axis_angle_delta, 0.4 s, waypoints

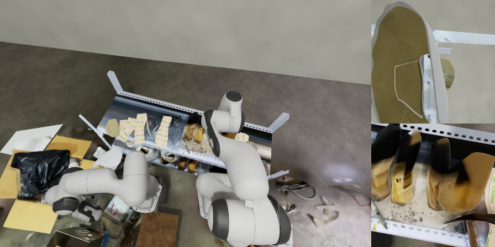R 336 -206 663, 2 -1 -100, 1 -100 1, 77. L 45 592 241, 95 -16 27, -27 5 96, 9. Camera -127 -27 1527, 46 3 -89, 9 -100 2

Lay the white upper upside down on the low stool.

left position: -3.7 -0.2 5.5; rotation: -0.01 0.93 0.37 21.3; gripper: 0.5
